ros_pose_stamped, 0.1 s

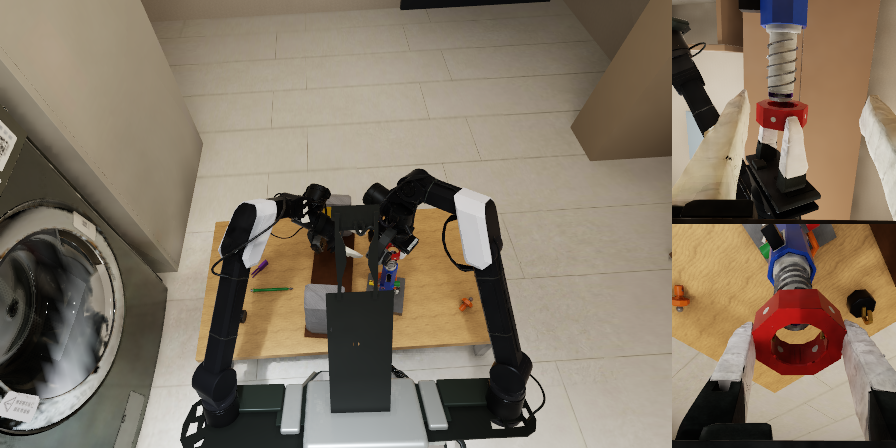R 312 -102 562, 1 3 -100, 66 75 3, 50. L 354 -11 527, -22 -84 -50, 97 -24 -4, 69. Camera -189 39 1439, 56 1 -83, -3 -100 -3
right_pose: {position: {x: 0.3116, y: -0.1016, z: 0.5617}, orientation: {x: -0.355, y: -0.935, z: -0.015, w: 0.001}}
right_gripper: {position: 0.0499}
left_pose: {position: {x: 0.3543, y: -0.0111, z: 0.5269}, orientation: {x: 0.676, y: 0.542, z: -0.402, w: 0.295}}
left_gripper: {position: 0.0689}

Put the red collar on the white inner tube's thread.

right_pose: {position: {x: 0.3094, y: -0.1007, z: 0.5579}, orientation: {x: -0.355, y: -0.935, z: -0.012, w: 0.009}}
right_gripper: {position: 0.0089}
left_gripper: {position: 0.0696}
